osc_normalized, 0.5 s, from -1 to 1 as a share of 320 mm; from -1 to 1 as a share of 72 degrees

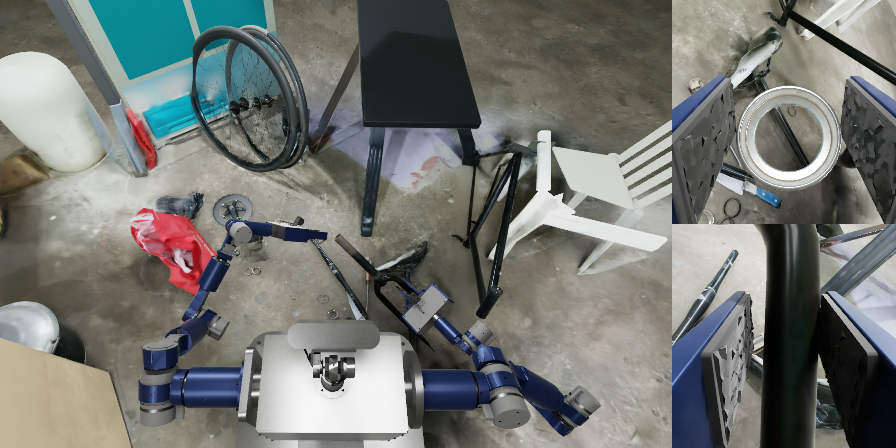R 397 -253 312, 80 46 -39, 60 -65 46, 27. L 537 44 423, 22 -83 -51, -53 -54 65, 45. Camera -142 3 1584, 53 -1 -85, 1 -100 2

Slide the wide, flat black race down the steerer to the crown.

[0.000, 0.000, 0.000, 0.000, 0.000, 0.000, 1.00, -0.018, -0.027, 0.242, -0.096, 0.086, 0.017, 1.00]
